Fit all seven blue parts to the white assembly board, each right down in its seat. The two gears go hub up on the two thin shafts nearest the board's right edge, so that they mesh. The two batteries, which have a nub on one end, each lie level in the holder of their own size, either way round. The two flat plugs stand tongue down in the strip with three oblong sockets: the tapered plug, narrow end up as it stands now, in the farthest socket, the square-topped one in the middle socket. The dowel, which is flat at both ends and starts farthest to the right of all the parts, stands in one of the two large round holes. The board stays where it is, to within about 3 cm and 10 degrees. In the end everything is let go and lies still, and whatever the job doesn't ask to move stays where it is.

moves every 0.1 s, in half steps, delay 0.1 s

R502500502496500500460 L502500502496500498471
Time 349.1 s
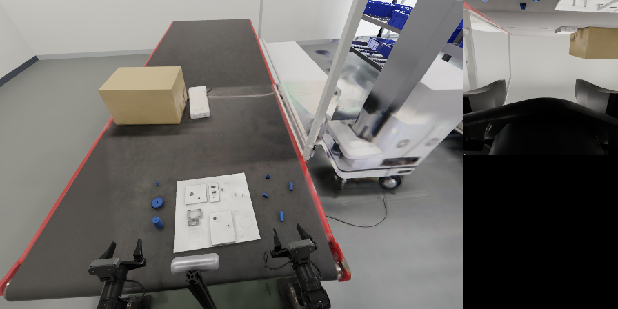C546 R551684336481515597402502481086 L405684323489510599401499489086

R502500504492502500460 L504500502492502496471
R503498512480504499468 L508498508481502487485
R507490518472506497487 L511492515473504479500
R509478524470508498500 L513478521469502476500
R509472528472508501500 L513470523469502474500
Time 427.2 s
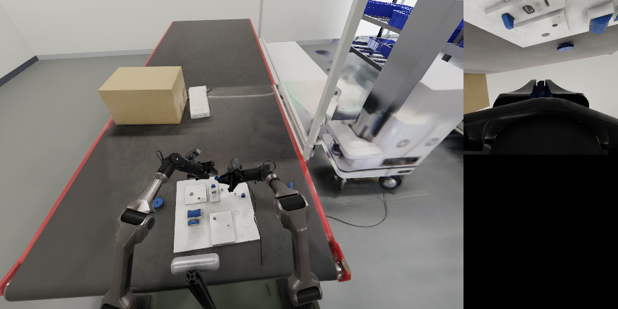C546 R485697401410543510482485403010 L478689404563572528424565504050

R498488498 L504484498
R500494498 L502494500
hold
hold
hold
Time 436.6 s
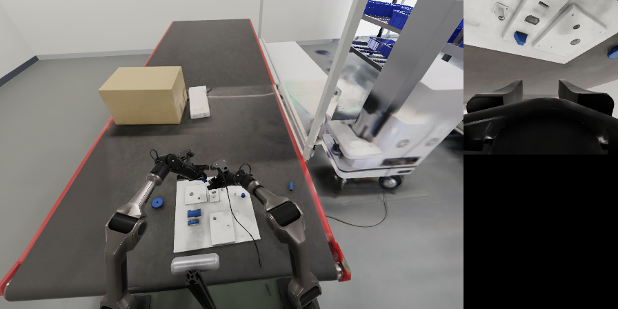C546 R484699409443567547427484434044 L462690397540587530409542501019

R478526493474496495500 L390496530520478533490
R455538474464490490500 L402486533524480531490
R452542467461494484500 L406484537526482529490
R456542468463500480500 L410484537526482529490
R460540470467510478500 L416486538527484527490
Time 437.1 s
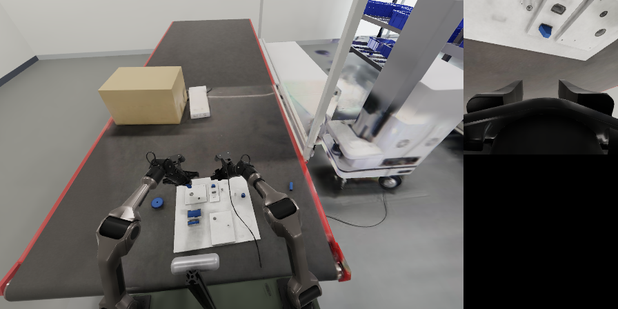C546 R483701414449576541422479441044 L447694395518592534402521495020

R463538472471514476500 L420484536525486525490
R463536474477522477500 L424484536525488525490
R467534478483526475500 L428482538525490523490
R471532480491532478500 L432480538525490523490
R475528483495532478500 L436480539525492521490
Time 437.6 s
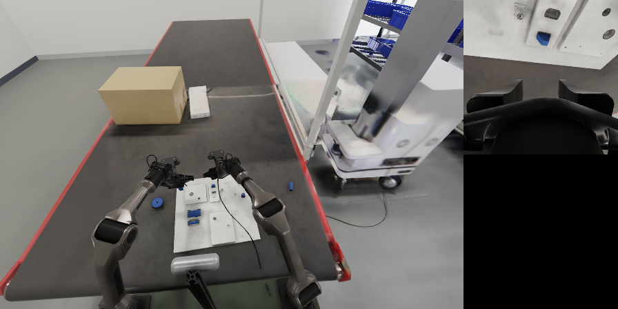C546 R479704415465585540411484457044 L439695393504593536401508490020

R481522481497522482500 L446478539523494515490
R483520481501522484500 L450478539523496513490
R485518483503524484500 L452478540521496513490
R485514485505522484500 L452476540521496513490
R487518483505518486500 L456476542521498513490
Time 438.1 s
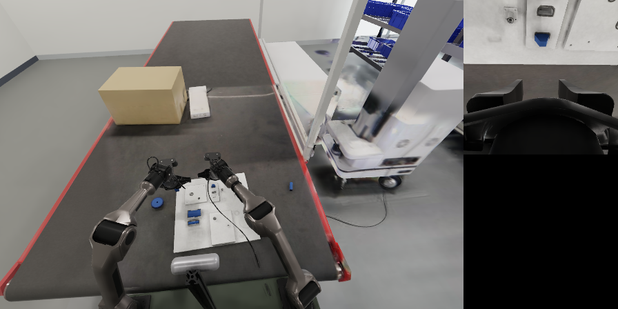C546 R477707417481586548403491478044 L434696393496592538401501487020

R491520483505514486500 L458476540521498511490
R493522484505512486500 L460476540521498511490
R493516484503506486500 L464476540522498509490
R493510484503500488500 L466474540520500509490
R493506482503498488500 L468474540520500507490
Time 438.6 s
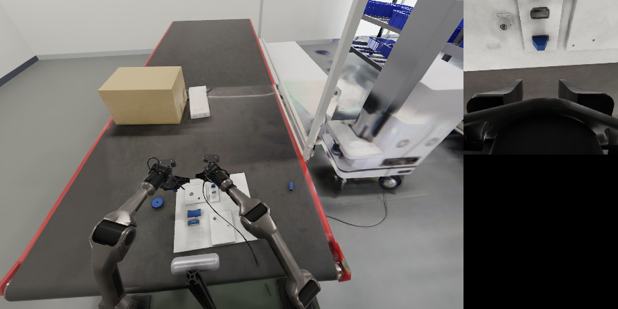C546 R476710417487585551401492487044 L433697393493592538401499486020

R495502482503498488500 L468474540520500507490
R495502482501496488500 L468474540520500507490
R493500482501496488500 L472476537518500507490
R495500484501496490500 L479480527514500505490
R501500488500498492500 L489486517508500502490
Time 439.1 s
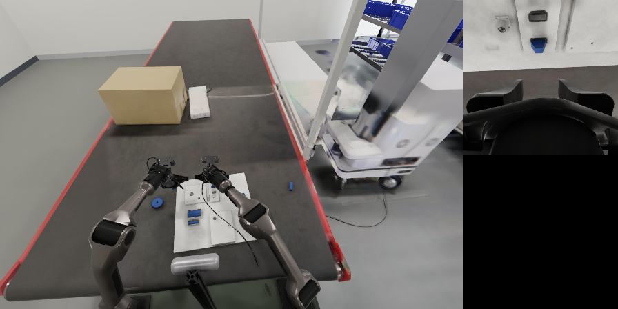C546 R475710416488585552401495486044 L430695396491590544401497486020

R504500494 L497492510
R506498498 L500496504
R504496500
R502496500
hold
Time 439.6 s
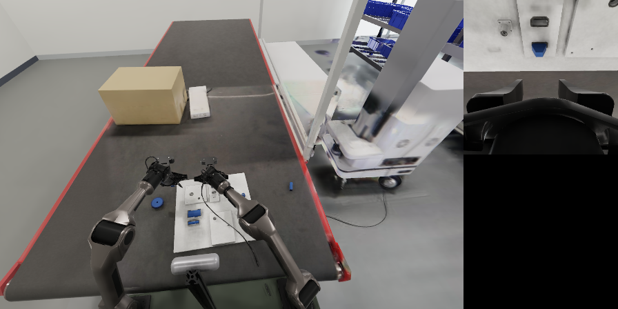C546 R475711414490585552401498485044 L430693397491588546401497486020

hold
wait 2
R500516500
R500528500
R498538502
R494538504
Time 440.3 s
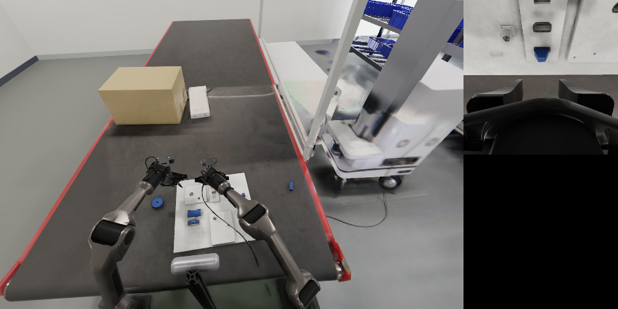C546 R476714414492586551401499486044 L430693397491588546401497486020

R494526504
R494528504500498500500
R494530504
R494532504
R494528504
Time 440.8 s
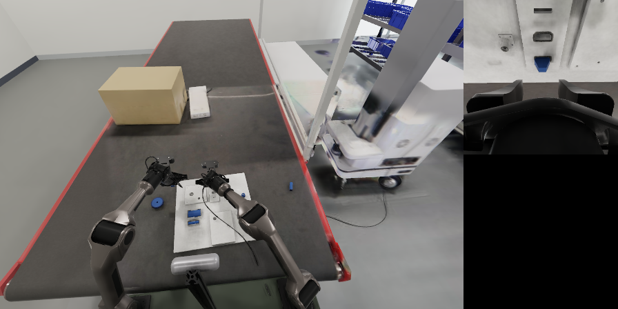C546 R476718414492586551401499486044 L430693397491588546401497486020

R494528502
R496528502
R496530502
R496532502
R494532502
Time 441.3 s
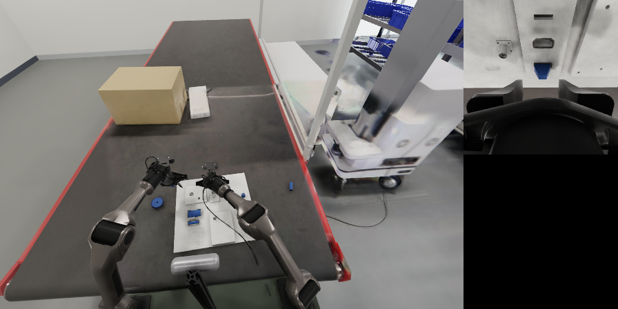C546 R476721414492585551401499486044 L430693397491588546401497486020

R494526502
R494520502
R496516500
R496514500
R494512500
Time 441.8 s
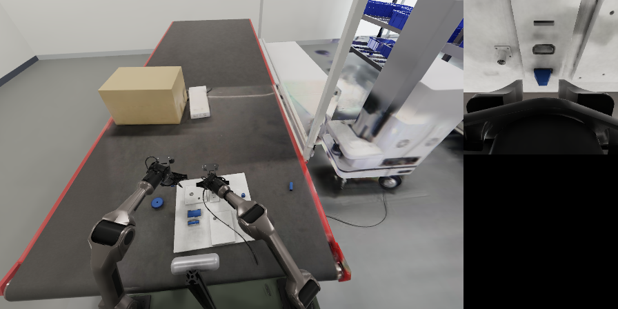C546 R476723414492586551401499486044 L430693397491588546401497486020

R494512502
R496510500
R496506500
hold
hold
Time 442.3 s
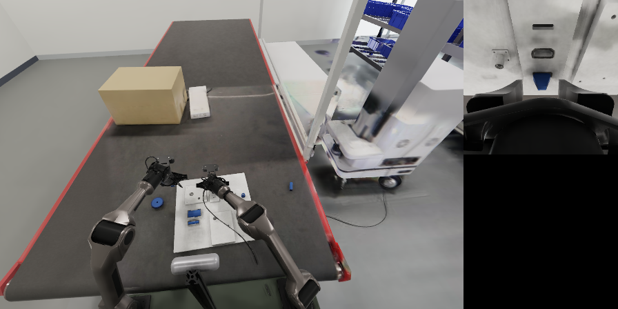C546 R476724414491586551401499485044 L430693397491588546401497486020

hold
hold
R500500500500500500460
R500500500500500500460
R500500500500500500473
R500500500500500500483
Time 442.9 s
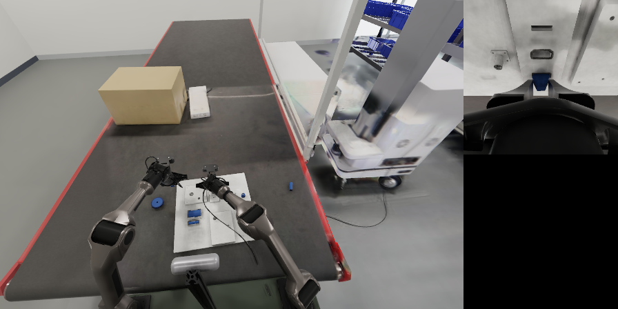C546 R476724414491586551401499485018 L430693397491588546401497486020

R500500500500500500483
R500500500500500500483
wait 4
R502494502496500496490
R504490502492502494490
R506488502488502491490
R506486502488500491490
R506486500492500494490
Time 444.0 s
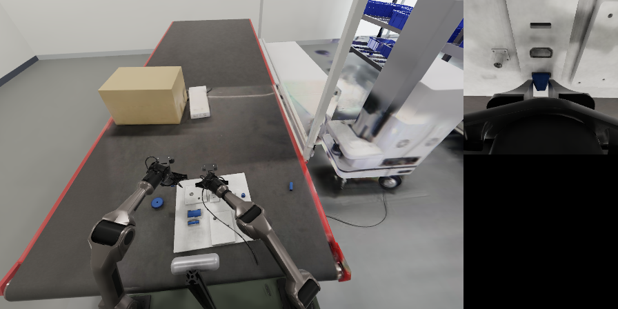C546 R475724414495588547401502486018 L430693397491588546401497486020

R508490498
R508494498
R508498496
R510502497
R510502497
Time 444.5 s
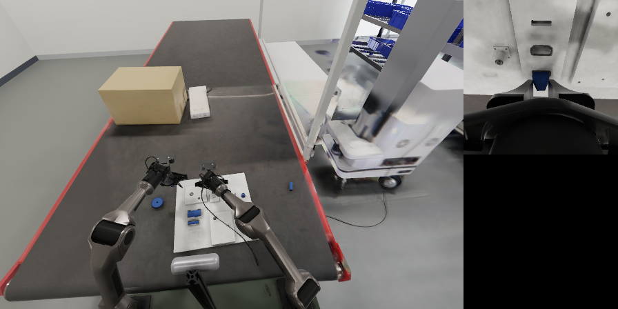C546 R476724414496589545401503486018 L430693397491588546401497486020

R510498499
R510498499
R506500498
R502504498
R500502498
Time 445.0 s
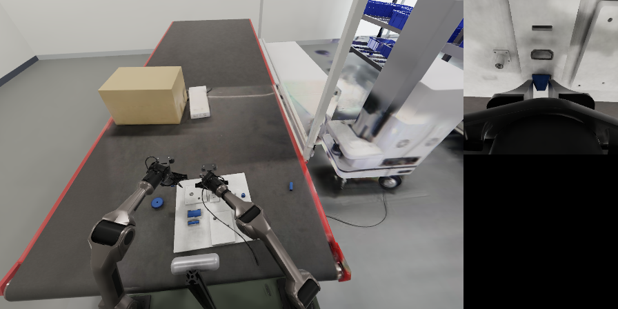C546 R476724414496589546401503485018 L430693397491588546401497486020

R498502500
R498502500
R500500500
R498502500
R498504500
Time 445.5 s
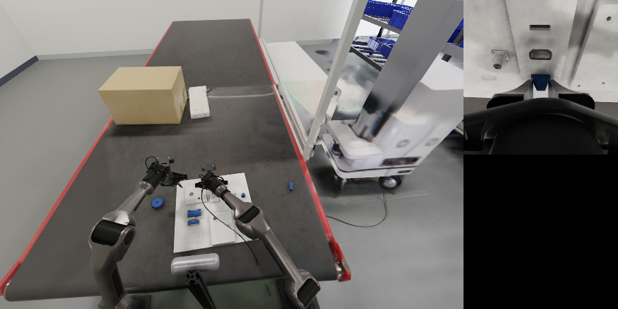C546 R475724414497589545401503486018 L430693397491588546401497486020

R498504500
R498504500
R498504500
R498504500
R498504500
R498504502
hold
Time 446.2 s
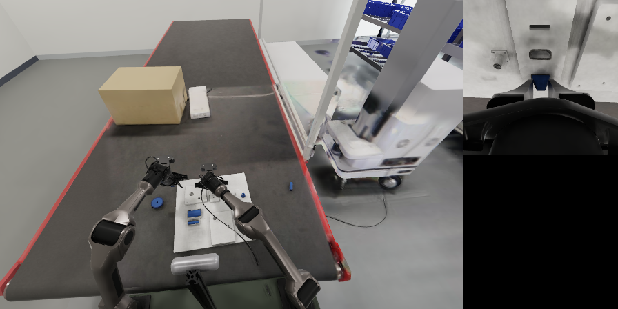C546 R475724414497589545401504486018 L430693397491588546401497486020

hold
hold
hold
R500502500500498502516
R500502500500500500516
R500502500500500500512
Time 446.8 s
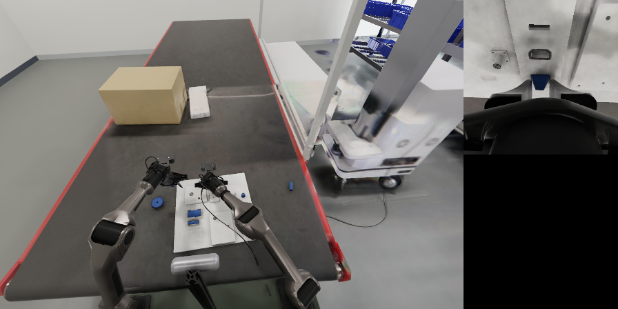C546 R475725414496589546401503486032 L430693397491588546401497486020

R504498498
R504488496
R504480496
R510464497 L512504503
R514452497 L524506503
R534454498500504498500 L538512508
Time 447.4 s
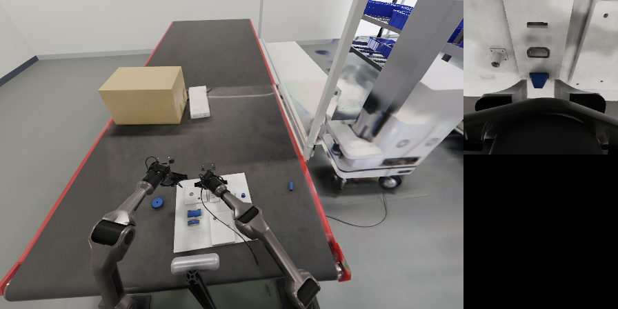C546 R475724414497589545401504486033 L430694398490589545401496486020

R552452501502506498500 L554512511
R570462502504508500507 L563510511504500498490
R580472506506508500507 L564510509
R588480507508510498500 L560508509
R592482505508510498500 L557506511
